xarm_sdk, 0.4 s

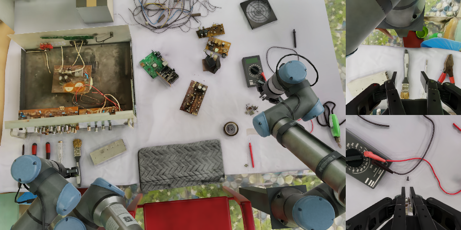R 453 -351 47, 0 0 -100, -77 -63 0, 11. L 195 440 131, -7 -1 -100, -8 100 0, 48. Camera 171 52 1222, 20 -2 -98, -8 -100 0
right.set_servo_cartesian([453.2, -350.8, 47.2, -179.8, 0.0, -50.6])
right.set_gripper_position(106)
left.set_servo_cartesian([195.0, 439.6, 131.2, -179.9, -4.2, -175.3])
left.set_gripper_position(468)

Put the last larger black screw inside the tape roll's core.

right.set_servo_cartesian([456.5, -358.1, 47.2, -179.8, 0.0, -51.7])
right.set_gripper_position(110)
left.set_servo_cartesian([194.8, 439.6, 131.2, -179.9, -4.2, -175.3])
left.set_gripper_position(467)
